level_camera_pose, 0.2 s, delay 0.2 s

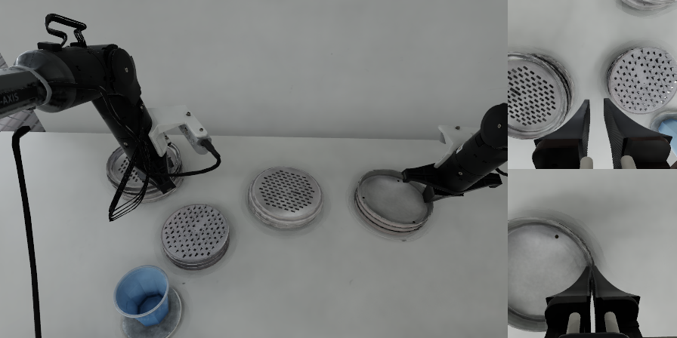R 362 450 380, 1 97 26, 100 0 -5, 2. L -152 397 359, 13 99 9, 55 0 -83, 16. Camera 496, 2 71 70, 100 -3 0
R591612345501597526600500495002 L462599340513599509555500417016

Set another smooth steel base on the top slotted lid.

R581605347499597525600500503000
